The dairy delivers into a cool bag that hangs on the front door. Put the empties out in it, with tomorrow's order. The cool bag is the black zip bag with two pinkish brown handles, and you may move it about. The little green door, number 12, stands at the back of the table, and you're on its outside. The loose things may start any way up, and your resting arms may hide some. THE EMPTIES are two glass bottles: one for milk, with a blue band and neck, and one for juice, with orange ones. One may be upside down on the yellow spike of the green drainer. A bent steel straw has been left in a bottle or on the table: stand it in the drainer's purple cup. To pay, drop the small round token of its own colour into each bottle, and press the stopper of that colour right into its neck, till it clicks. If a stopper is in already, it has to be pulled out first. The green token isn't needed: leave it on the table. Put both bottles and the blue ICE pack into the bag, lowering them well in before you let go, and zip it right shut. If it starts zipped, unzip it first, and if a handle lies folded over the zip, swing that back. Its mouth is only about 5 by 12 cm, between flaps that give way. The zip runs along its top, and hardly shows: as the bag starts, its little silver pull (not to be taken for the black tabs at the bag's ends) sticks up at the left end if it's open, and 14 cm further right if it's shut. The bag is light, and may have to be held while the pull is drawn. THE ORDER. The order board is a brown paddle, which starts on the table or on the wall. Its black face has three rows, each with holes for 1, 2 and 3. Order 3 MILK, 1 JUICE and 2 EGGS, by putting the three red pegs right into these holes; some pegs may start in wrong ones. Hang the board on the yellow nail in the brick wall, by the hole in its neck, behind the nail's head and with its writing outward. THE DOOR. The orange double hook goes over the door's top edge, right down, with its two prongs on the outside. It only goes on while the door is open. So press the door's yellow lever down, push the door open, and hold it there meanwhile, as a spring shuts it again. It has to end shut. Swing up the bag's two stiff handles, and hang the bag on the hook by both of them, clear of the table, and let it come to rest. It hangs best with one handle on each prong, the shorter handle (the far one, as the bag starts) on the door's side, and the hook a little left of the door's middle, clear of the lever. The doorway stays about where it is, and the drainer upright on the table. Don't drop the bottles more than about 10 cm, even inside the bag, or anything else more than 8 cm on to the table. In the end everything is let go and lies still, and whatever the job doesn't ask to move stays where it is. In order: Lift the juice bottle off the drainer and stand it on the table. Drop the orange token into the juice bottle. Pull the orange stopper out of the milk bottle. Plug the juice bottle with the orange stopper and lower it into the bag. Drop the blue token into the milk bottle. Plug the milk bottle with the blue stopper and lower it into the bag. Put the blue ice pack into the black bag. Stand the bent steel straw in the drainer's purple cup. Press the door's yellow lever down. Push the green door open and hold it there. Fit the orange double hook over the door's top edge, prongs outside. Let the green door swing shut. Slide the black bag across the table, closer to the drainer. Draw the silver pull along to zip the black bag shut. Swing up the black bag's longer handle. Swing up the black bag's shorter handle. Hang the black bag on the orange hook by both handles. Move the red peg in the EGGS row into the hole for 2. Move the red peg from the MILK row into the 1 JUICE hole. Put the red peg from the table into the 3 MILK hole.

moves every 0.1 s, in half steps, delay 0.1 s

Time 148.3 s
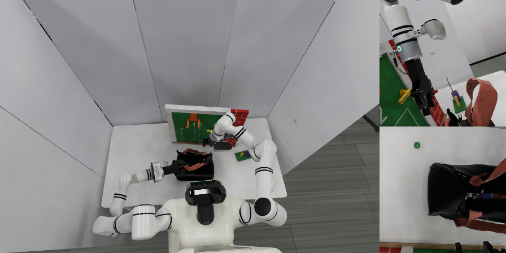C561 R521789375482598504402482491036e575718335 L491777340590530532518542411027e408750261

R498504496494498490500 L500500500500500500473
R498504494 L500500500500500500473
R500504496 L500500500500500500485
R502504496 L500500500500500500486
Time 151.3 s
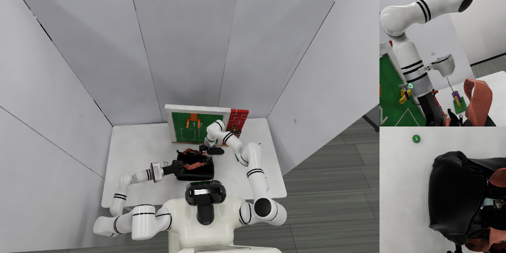C561 R517812374486599502401487491036e563726333 L491777340590530533518542411015e408750261

R496512502
R496510502
R496508502
R496506502502500500485
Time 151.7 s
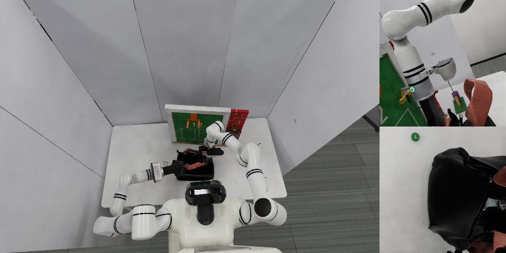C561 R517814374486599502401487491036e562727333 L491777340590530533518542411015e408750261

R496502502502500500485
R496500500500500502490
R498500500500500502494
R500500500500500500495
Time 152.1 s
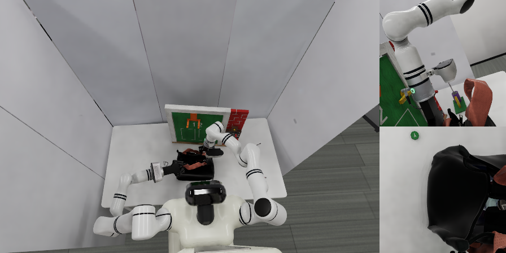C561 R517815375486599502401486490027e562727333 L491777340590530532518542411015e408750261

R500500500500502500495
R500498500500502500505
R500498500
R500500500
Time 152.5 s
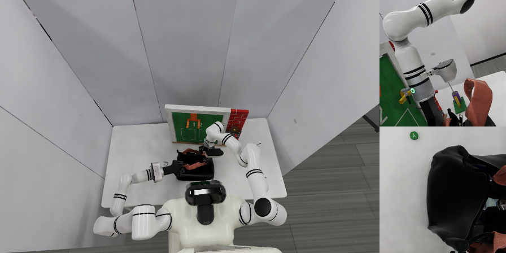C561 R517815375486599502401486491027e562727333 L491777340590530532518542411015e408750261

R500500500
R500492510504498498500
R502484518508498494500
R503478524512498492500
R501474526512498492500
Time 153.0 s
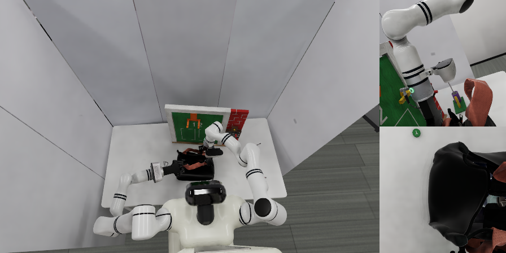C561 R517813377490599506401490490027e562726333 L491777340590530532518542411015e408750261

R501474524512498492500
R499474522512500494500
R500482514508500496500
R498490508
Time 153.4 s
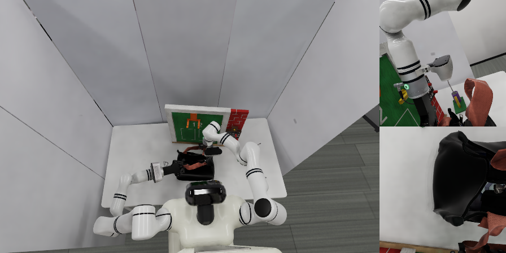C561 R518809380494599513401496489027e562724333 L491777340590530532518542411014e408750261

R498496504
R498496502
R498498502
R498498502
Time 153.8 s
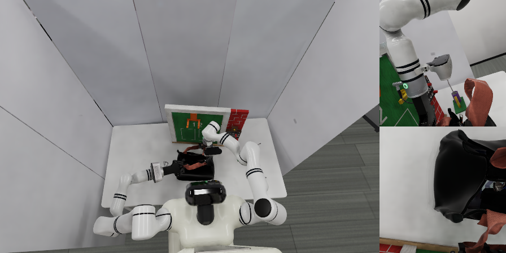C561 R518809380495599513401496488027e561724334 L491777340590530532518542411014e408750261

hold
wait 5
R498488506502500498500
R500480512506500494500
R500474512508500492500
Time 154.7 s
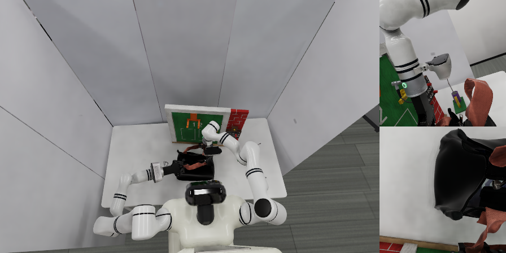C561 R518807381496599515401498489027e561723334 L491777340590530532518542411014e408750261

R500474510508500492500
R500474506506500492500
R500474504506500492500
R498484502
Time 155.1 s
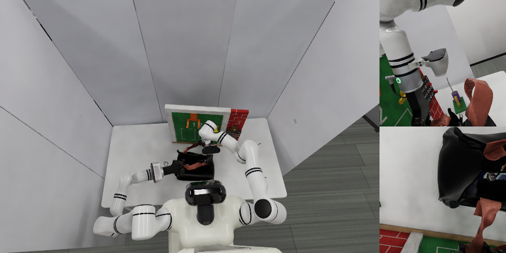C561 R518802383502598520401504491027e559720334 L491777340590530532518542411014e408750261

R498496500
hold
hold
hold
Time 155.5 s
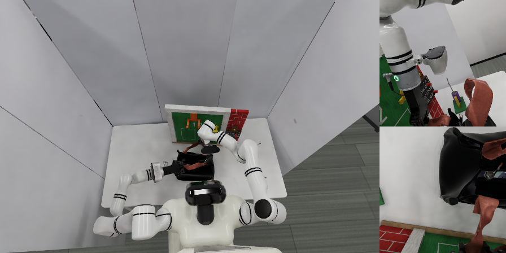C561 R518801384503598521401505490026e561720334 L491777340590530532518542411014e408750261

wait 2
R498496498502504510500
R498490498503510520500
R498486498503512526500
R498486498503510528500
R496486498505508530500
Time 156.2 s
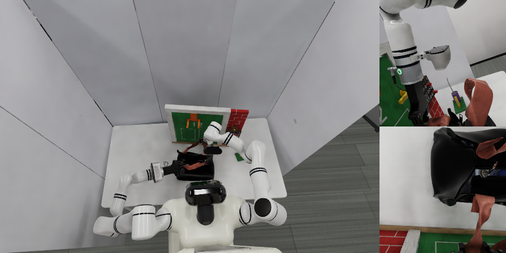C561 R518799384489596524401490497027e571723334 L491777340590530532518542411014e408750261

R496486496507508530500
R496484496507504532500
R494484494507502532500
R494484492507502530500
